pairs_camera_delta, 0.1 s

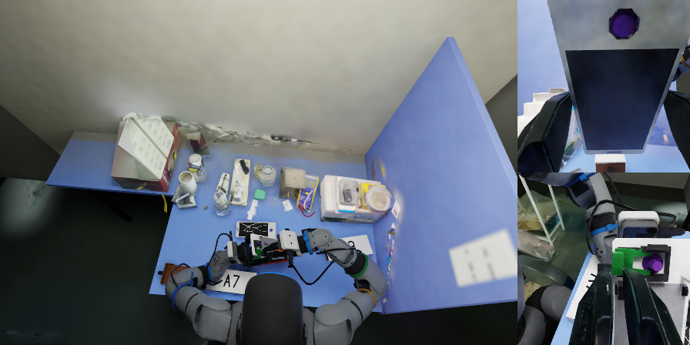R 20 234 758, -93 28 24, -13 -85 50, 7. L 21 234 817, 85 -35 -38, 13 86 -49, 64. Camera 1026, 2 -50 -87

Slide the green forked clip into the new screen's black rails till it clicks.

R: position x=+0 y=-4 z=+3 rotation rx=+1.0 ry=+0.2 rz=-0.3 grip=-6 | L: position x=+0 y=+0 z=+0 rotation rx=+0.0 ry=+0.0 rz=+0.1 grip=-11
